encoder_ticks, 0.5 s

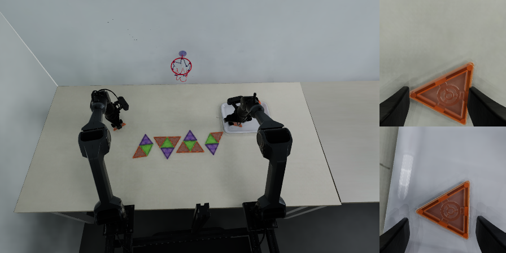R joints 0 126 -89 3 47 -13, 456 -252 35, 16 4 -99, 25 -97 0, 69. L joints 9 136 -110 -4 67 68, 471 373 14, 2 -3 -100, -83 -56 0, 59. Camera -126 21 1024, 49 -3 -87, -2 -100 2
2049,3483,1038,2084,2584,1906,69,2149,3593,800,2001,2807,2818,59

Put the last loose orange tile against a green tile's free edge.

2054,3526,1008,2084,2571,1909,68,2140,3542,839,2005,2803,2816,52
